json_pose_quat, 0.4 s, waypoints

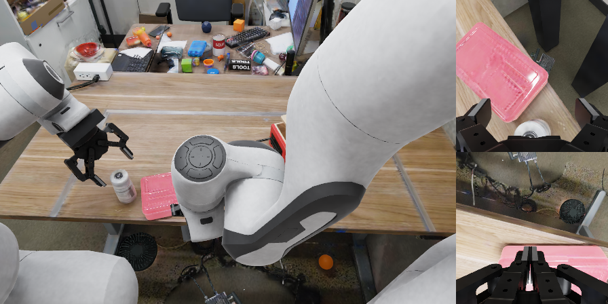R 258 83 127, 31 10 -95, -28 96 1, 1. L 345 295 168, -16 -48 -86, -83 54 -15, 85. Camera -100 5 734, 67 2 -74, 3 -100 0
{"right": {"position": [0.258, 0.083, 0.127], "rotation": [0.161, -0.138, 0.977, 0.029], "gripper": 0.001}, "left": {"position": [0.345, 0.295, 0.168], "rotation": [0.187, 0.443, -0.858, 0.183], "gripper": 0.085}}

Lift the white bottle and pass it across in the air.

{"right": {"position": [0.256, 0.082, 0.128], "rotation": [0.162, -0.138, 0.977, 0.026], "gripper": 0.000}, "left": {"position": [0.372, 0.381, 0.130], "rotation": [0.263, 0.580, -0.720, 0.274]}}
